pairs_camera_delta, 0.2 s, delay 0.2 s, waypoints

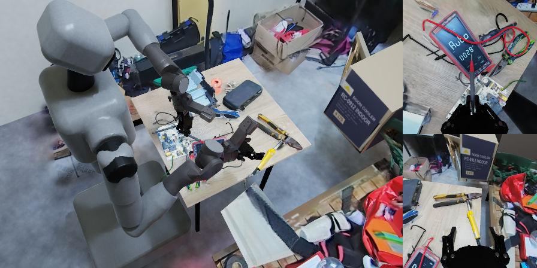R 200 50 1196, 68 -7 73, 58 66 -47, 70. L -58 -2 1327, 13 72 68, -52 63 -58, 9. Camera 1177, 1 -55 -84

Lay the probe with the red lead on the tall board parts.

L: position x=-28 y=+8 z=-1 rotation rx=+0.1 ry=-10.0 rz=-14.8 grip=-9
